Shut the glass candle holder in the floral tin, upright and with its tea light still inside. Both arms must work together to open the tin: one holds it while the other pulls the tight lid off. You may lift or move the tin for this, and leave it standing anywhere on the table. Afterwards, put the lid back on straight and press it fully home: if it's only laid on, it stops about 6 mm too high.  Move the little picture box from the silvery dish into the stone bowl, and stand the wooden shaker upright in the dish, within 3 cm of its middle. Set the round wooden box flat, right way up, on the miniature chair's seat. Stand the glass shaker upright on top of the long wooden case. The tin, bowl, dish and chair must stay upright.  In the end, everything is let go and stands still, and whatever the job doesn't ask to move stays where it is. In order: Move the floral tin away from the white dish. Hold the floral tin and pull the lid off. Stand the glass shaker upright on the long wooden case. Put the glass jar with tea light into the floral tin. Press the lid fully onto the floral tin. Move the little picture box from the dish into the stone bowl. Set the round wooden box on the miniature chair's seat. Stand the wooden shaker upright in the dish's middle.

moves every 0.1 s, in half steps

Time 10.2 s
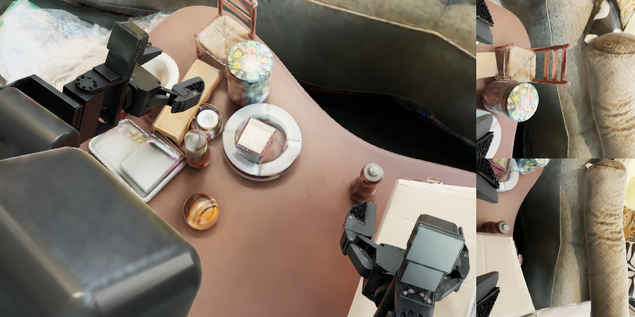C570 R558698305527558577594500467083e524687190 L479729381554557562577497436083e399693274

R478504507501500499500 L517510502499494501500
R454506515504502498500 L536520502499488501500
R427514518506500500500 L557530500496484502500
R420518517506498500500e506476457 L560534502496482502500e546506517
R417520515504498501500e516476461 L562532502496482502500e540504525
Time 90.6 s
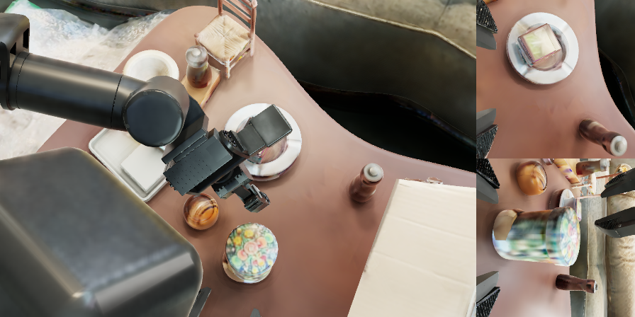C570 R499769286539534586591500459082e516689194 L505749336527593525556506417072e412663337

L511528560506462490500
L511526560505462488500
L512522556504464490500
L506516535502478494500
L507514528502482494500
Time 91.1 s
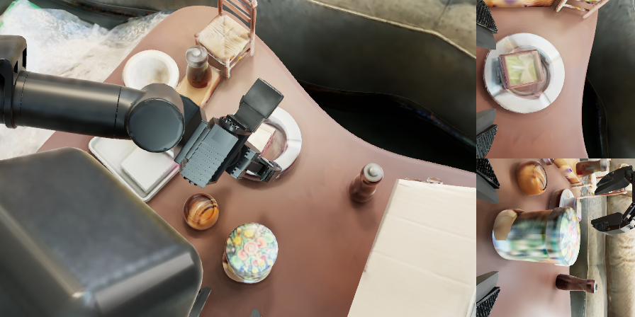C570 R499769286539534586591500459082e516689194 L507754349526589536577503436072e411669332

L507512531502480494500
L506514529502480494500
L506510524503484497500
L503508511501492499500
L503506511501494499500
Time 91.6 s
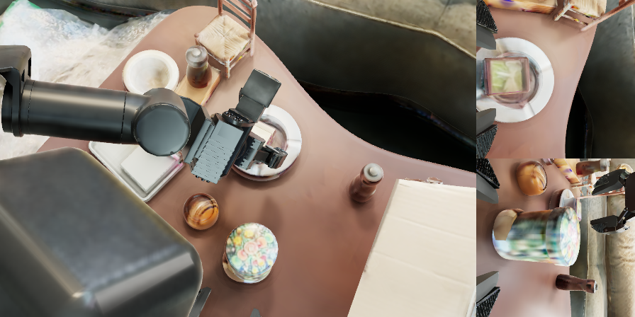C570 R499769286539534586591500459082e516689194 L509756355525588541584501446072e413671330

L504506514500492497500
L504506514501492496500
L505506512503492497500e503514487
L503508511501492499500
L503506508500492497500
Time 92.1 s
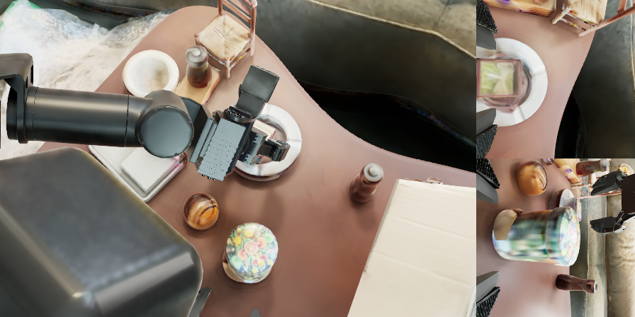C570 R499769286539534586591500459082e516689194 L510757358524587544588500452072e414673328

L502504507
hold
hold
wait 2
L504516501
L510528504500504500500
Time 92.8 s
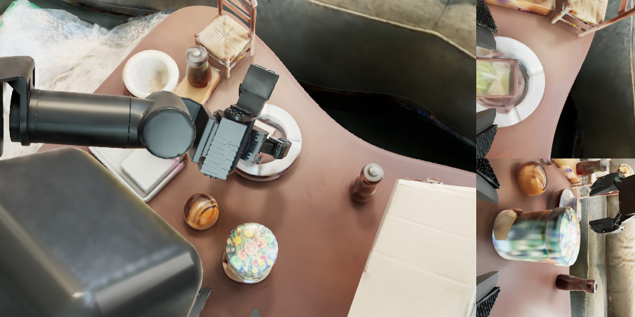C570 R499769286539534586591500459082e516689194 L511759359525586544588499453072e415674328

L507526501
L503522503
L504518504
L503518503
L504514501499502501500
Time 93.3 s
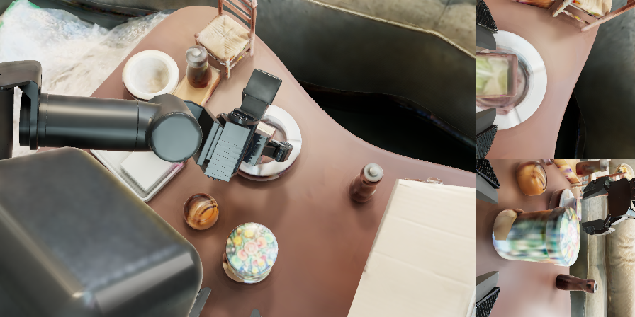C570 R499769286539534586591500459082e516689194 L512765360525586544588499452072e418674327

L503512503
L502512504
L502514504
L501512501
L500506500501500501460
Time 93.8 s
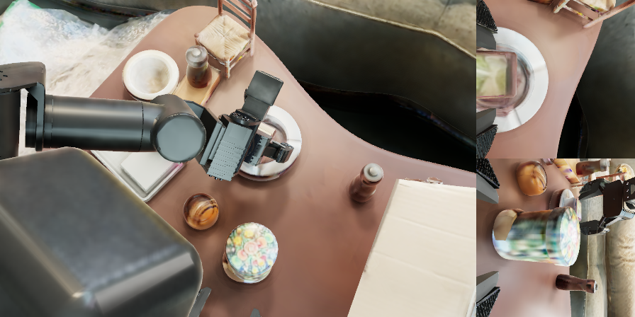C570 R499769286539534586591500459082e516689194 L512767361525587543587499452071e420675326

L500502500501500501460
L500500500500500500461
L500500500500500500477
L500500500500500500484
L500500500500500500484
